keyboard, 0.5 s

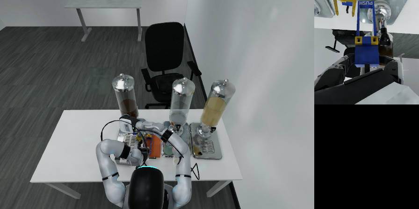R -155 820 550, 6 66 75, -100 8 1, 45, tips 12 102 171, 8 169 178, -1 112 104, -22 117 102, -41 127 102. L -119 903 463, -30 1 95, 12 99 2, 11, tips 13 118 160, 20 152 173, 17 112 102, 38 117 97, 57 126 94. Camera 1108, 0 76 65, 100 0 0

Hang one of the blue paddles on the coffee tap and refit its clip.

R> a35 f12 s6 i2 e1 j3 x45 L> a13 f5 w1 i4 q1 x11
